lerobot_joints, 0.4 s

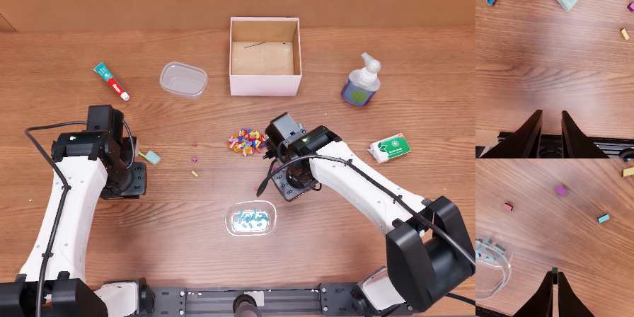R joints 32 97 65 -58 0 1, 248 -101 82, 0 0 -100, 50 -86 0, 4. L joints 3 82 63 -72 0 0, 229 260 140, -1 -1 -100, 5 -100 1, 19. Camera 24 31 909, 34 0 -94, -2 -100 0
{"right_j1.pos": 31.7, "right_j2.pos": 96.6, "right_j3.pos": 64.5, "right_j4.pos": -58.0, "right_j5.pos": 0.0, "right_j6.pos": 0.9, "right_grip.pos": 5, "left_j1.pos": 2.8, "left_j2.pos": 81.9, "left_j3.pos": 63.0, "left_j4.pos": -72.0, "left_j5.pos": 0.1, "left_j6.pos": -0.3, "left_grip.pos": 21}

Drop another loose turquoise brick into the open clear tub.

{"right_j1.pos": 42.6, "right_j2.pos": 96.7, "right_j3.pos": 67.0, "right_j4.pos": -60.0, "right_j5.pos": -0.4, "right_j6.pos": 28.3, "right_grip.pos": 3, "left_j1.pos": 2.8, "left_j2.pos": 81.9, "left_j3.pos": 63.0, "left_j4.pos": -72.0, "left_j5.pos": 0.1, "left_j6.pos": -0.3, "left_grip.pos": 21}
